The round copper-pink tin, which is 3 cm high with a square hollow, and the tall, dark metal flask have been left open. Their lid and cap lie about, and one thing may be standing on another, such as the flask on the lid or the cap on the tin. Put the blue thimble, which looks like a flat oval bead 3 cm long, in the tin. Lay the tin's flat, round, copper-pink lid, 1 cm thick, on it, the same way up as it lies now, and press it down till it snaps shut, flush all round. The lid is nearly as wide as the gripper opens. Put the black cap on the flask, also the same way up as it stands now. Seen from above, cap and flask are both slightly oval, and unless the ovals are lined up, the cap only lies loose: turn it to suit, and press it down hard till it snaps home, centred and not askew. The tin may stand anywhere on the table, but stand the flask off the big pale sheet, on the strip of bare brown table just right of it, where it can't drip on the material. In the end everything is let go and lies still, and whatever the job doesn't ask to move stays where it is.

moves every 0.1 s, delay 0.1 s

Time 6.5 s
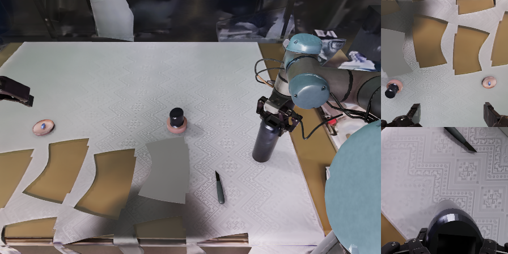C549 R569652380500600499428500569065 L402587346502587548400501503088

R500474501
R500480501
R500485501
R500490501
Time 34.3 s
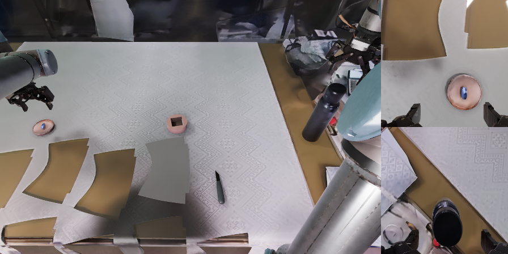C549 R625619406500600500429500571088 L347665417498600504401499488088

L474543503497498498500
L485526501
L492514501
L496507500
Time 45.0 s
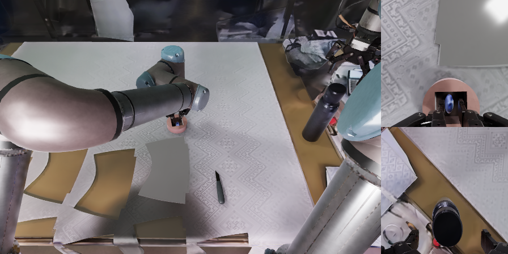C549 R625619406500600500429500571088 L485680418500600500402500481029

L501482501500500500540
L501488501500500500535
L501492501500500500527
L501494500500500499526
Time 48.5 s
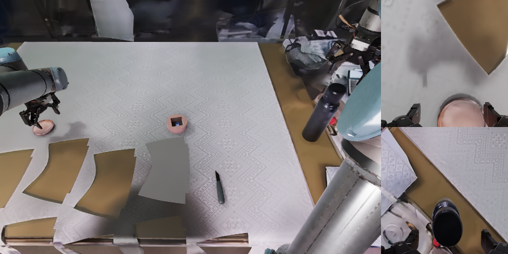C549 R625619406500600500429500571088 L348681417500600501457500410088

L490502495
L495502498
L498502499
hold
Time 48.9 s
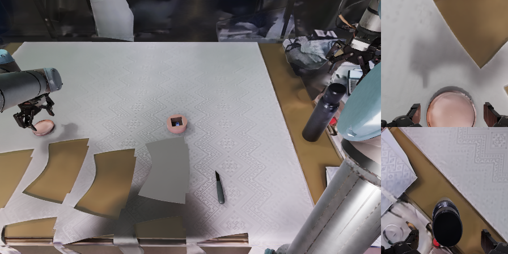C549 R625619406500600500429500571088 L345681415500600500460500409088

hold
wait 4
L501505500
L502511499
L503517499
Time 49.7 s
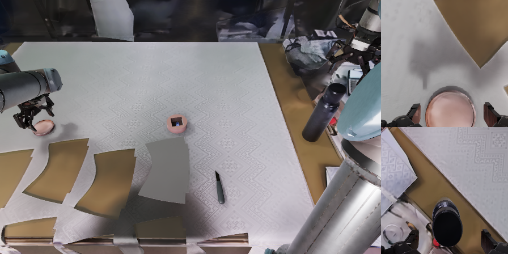C549 R625619406500600500429500571088 L344682415500600500460500408088

L504522498
L503519498
L502518498
L501517499
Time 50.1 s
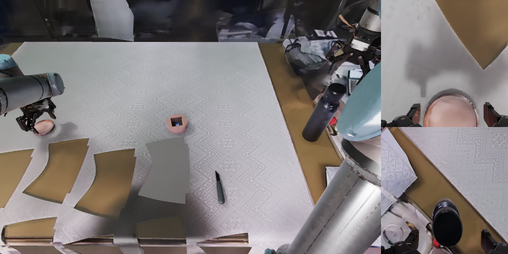C549 R625619406500600500429500571088 L345686415500600500460500408088

L500515500
L498514501
L496511502
L494508502
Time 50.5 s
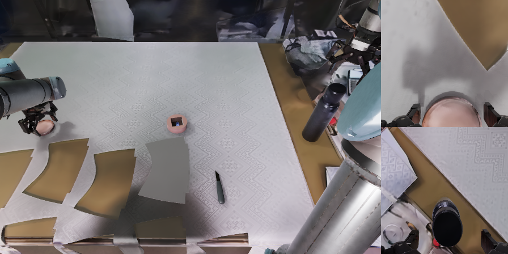C549 R625619406500600500429500571088 L345690415500600500460500408088

L493505503
L493503503
L494501503501500500460
L495501502501500500460
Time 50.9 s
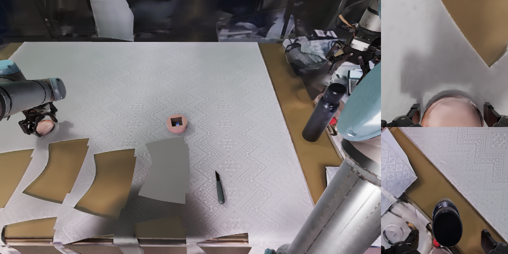C549 R625619406500600500429500571088 L344692415500600500460500408088

L496500501500500500460
L498500501
L499500500500500500460
L499500500500500500460
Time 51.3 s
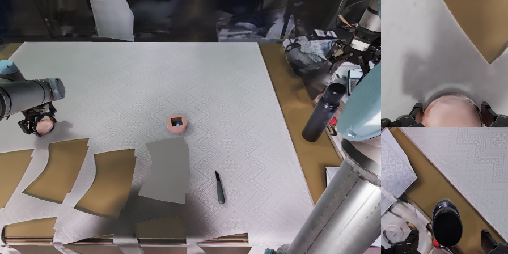C549 R625619406500600500429500571088 L343692416500600500460500408083

L499498500500500500460
L499496500
L499490500
L500484500
L500479500
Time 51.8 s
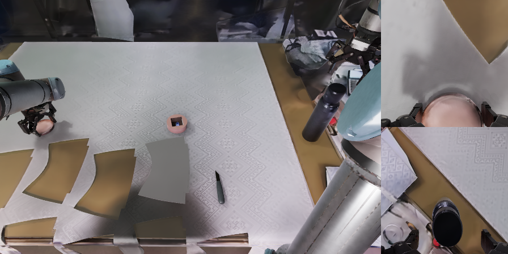C549 R625619406500600500429500571088 L343691415500600500460500408083

L500475500
L500475500
L500481500
L500486501
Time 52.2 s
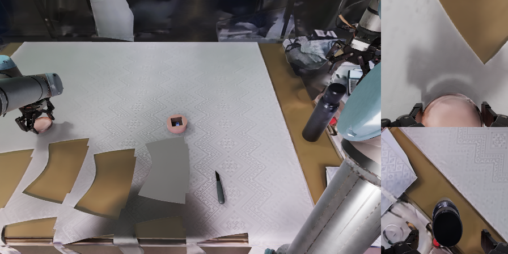C549 R625619406500600500429500571088 L343687415500600500460500408083

L500491501
L500494501
L500496501
L500496501
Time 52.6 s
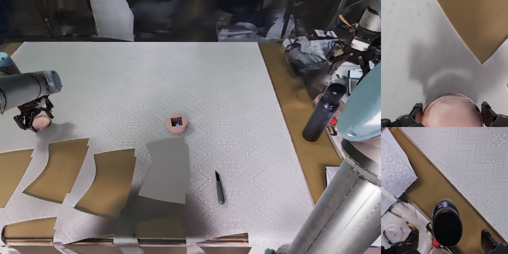C549 R625619406500600500429500571088 L343685415500600500460500408083

L500497501
L500498500
hold
hold
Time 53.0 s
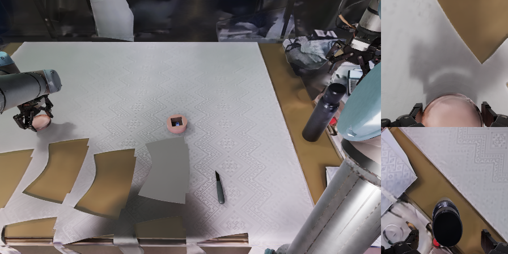C549 R625619406500600500429500571088 L342684416500600500460500408083

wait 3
L509501504
L535499514
L576497528
L625494541
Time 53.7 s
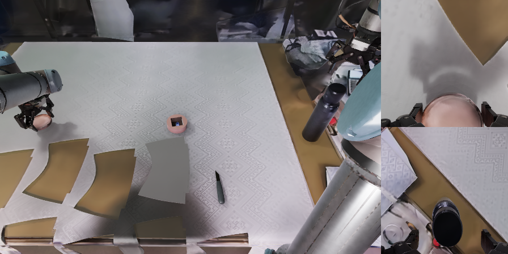C549 R625619406500600500429500571088 L345684417500600500460500408083

L611494535
L647491537
L614493526
L652491524
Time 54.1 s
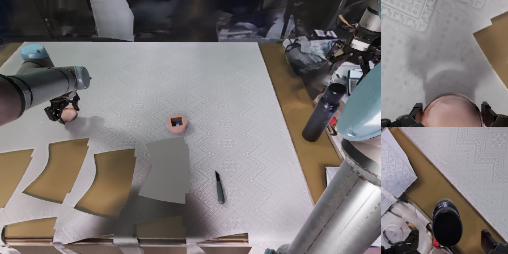C549 R625619406500600500429500571088 L373682426500600500460500408083

L619493516
L660491510
L625493505
L662491495
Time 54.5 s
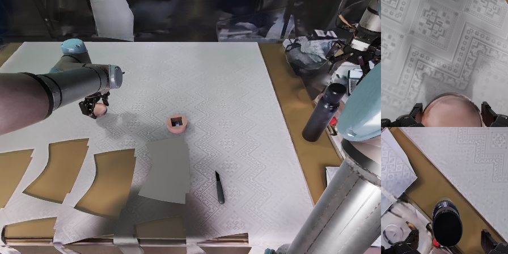C549 R625619406500600500429500571088 L405681431500600500460500408083

L625493493
L655491480
L618493482
L640492470
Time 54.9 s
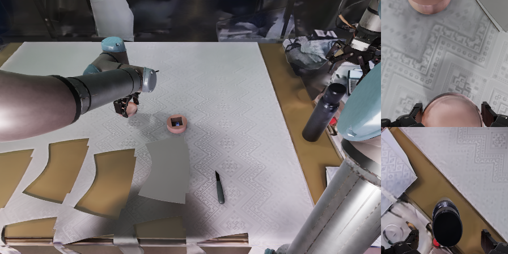C549 R625619406500600500429500571088 L439679430500600500460500408083

L605494475
L618493466
L613493462
L598494464
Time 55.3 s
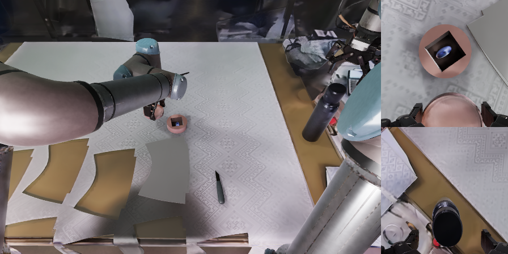C549 R625619406500600500429500571088 L467678424500600500460500408083

L571495473
L544497482
L524498490
L512498495
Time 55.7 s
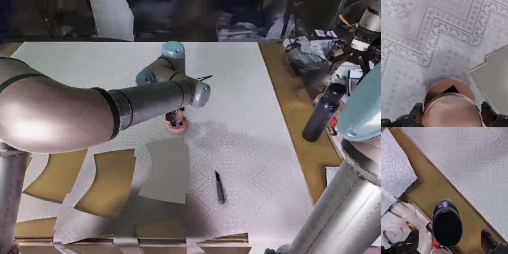C549 R625619406500600500429500571088 L486677418500600500460500408083

L507498498
L504499499
L503499500
hold
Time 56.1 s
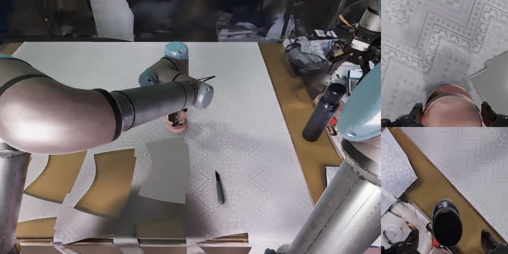C549 R625619406500600500429500571088 L488677417500600500460500408083

hold
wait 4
L500507500
L501513500
L501514500
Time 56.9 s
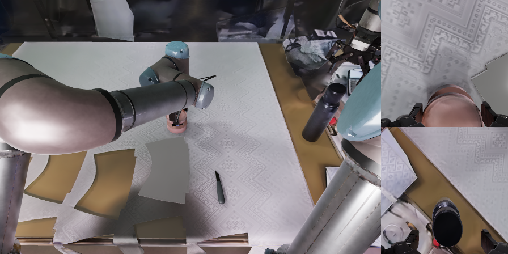C549 R625619406500600500429500571088 L489676417500600500460500408083

L501516499
L501515499
L501514499
L501512499
